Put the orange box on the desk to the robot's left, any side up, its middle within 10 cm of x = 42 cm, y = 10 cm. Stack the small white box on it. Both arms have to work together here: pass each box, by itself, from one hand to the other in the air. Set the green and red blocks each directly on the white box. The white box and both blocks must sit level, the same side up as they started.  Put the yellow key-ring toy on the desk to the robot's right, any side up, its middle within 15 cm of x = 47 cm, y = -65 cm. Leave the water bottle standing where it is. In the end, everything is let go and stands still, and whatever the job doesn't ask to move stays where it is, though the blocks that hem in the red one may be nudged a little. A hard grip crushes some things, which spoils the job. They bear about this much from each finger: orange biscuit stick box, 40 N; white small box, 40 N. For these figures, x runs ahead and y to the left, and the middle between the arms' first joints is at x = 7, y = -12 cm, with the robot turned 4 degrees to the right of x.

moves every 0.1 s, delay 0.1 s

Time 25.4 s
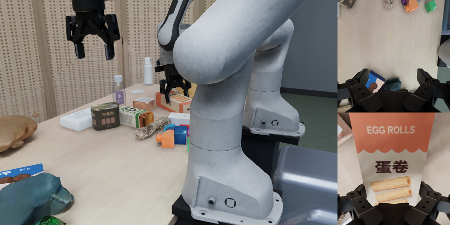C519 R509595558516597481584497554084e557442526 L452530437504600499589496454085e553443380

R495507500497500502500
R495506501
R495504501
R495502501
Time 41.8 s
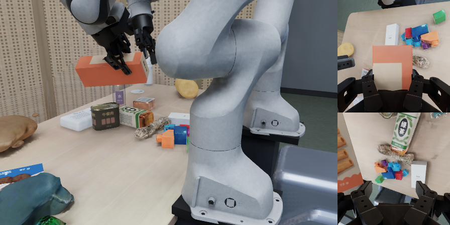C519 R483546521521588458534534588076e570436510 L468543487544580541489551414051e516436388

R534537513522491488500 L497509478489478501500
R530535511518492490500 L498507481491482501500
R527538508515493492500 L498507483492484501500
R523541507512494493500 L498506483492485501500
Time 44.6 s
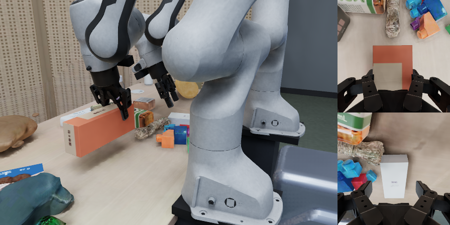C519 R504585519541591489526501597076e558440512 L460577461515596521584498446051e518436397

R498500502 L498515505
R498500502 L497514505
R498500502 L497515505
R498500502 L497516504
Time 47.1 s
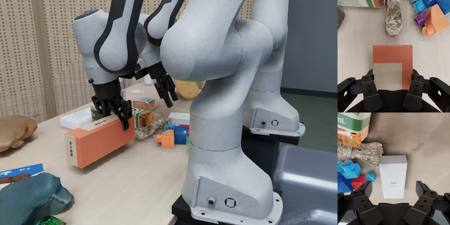C519 R503585520541590489526500597076e557440512 L460584462514597522584500446051e511437406

R502522497 L500517500
R503527497 L500521500
R505529496 L499520500
R508529496 L498518500
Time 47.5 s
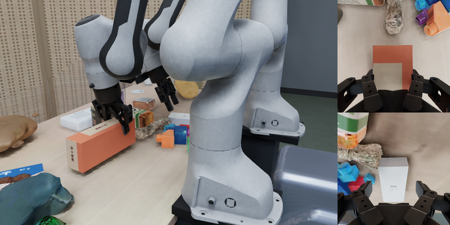C519 R504589519542590489525500597076e554441514 L460588462514596522584500446051e509438409

R509527496 L498512501
R511524497 L499506502
R510521497 L499502503
R510519498 L500501502
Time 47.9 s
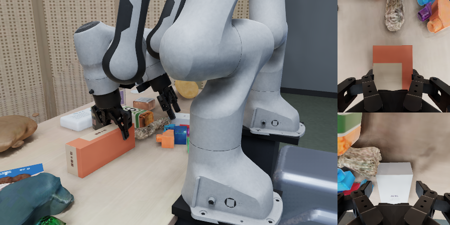C519 R506597518543590488525500597076e548444516 L459592461514597522584500446051e507439413

R507513499
R505508499
R503504500
R501502500
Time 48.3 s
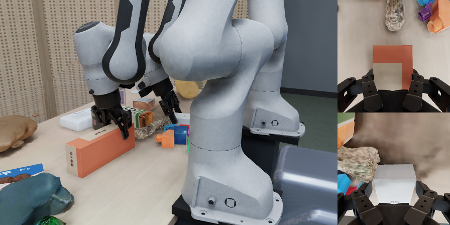C519 R508601518543590488525501597076e546445517 L459592461514597522584500446051e507439413

R502501500
R502499500
R502499500
R501498501
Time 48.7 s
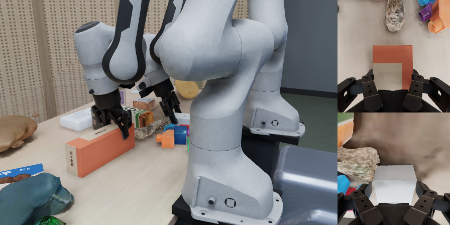C519 R508601518542590489526500597076e546445517 L459592462514597522584500446051e507439413

R501498501501500501474 L501501499500500500534
R501498501501500501474 L501501499500500500534
R501498500501500501476 L501501499500500500532
R501498500500500501490 L500500499500500500519
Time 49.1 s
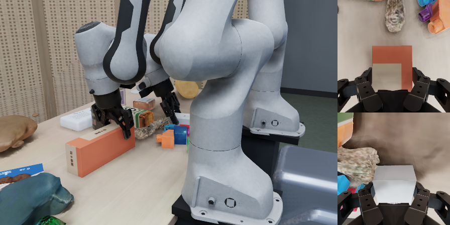C519 R508601518542590489526500597052e546445517 L460592462514597522584500446079e506439414

L499500499500500500507
L499499499
L499499499
L499499499
L499498499
L499498499
R502499500 L500498498
L500498498
R502487500 L500487498
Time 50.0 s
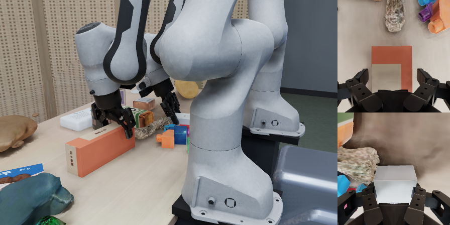C519 R508601518541590489526500597052e546445517 L459592462514597521584500446085e506439414

R501475500 L500475498
R499458499 L500460498
R498444498 L501446498
R492429493 L502432495
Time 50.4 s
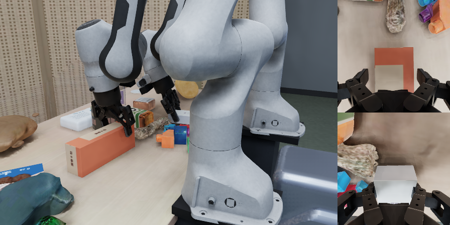C519 R508595519542590490526499597052e552442514 L459588464514597519583499445085e509438409

R487420489 L503422492502498499500
R479423483498507501500 L504414488503497499500
R472429478497513501500 L504410487504496499500
R469449475497520501500 L499418486509493497500
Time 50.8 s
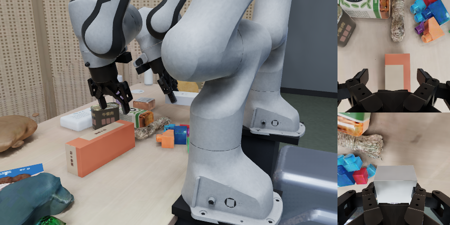C519 R504574518540591490530498595052e565437508 L458568466516596523584499446085e520436395

R469466473497525499500 L494429485513489495500
R470480471496527498500 L491443483516486493500
R470485470495528497500 L490453485518484490500
R469487470495528497500 L491458488520485489500
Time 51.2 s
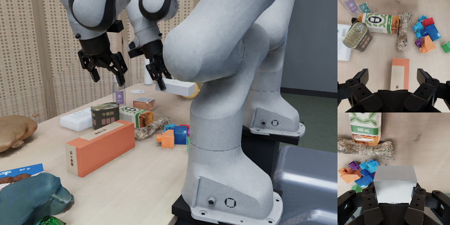C519 R497566514534592482550498586052e570436506 L454551465517591537589502454085e529437383

R468486470495528498500 L492459490520486490500
R466486470495528498500 L495464491517489491500
R465485470495528498500 L499468492515492493500
R464486470496528498500 L504477493510495495500
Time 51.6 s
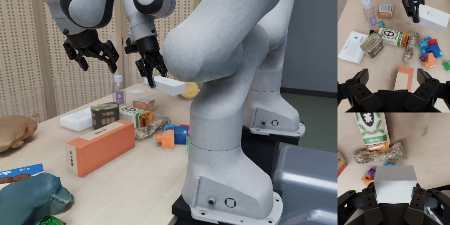C519 R489562508527592471575499566052e570437506 L448540464518580557595500469085e531438378

R463486471496528499500 L508484493506498497500
R463487470496527499500 L510488494504500498500
R463487470495527500500 L511490494503500498500
R463486470495527500500 L511490494503500499500
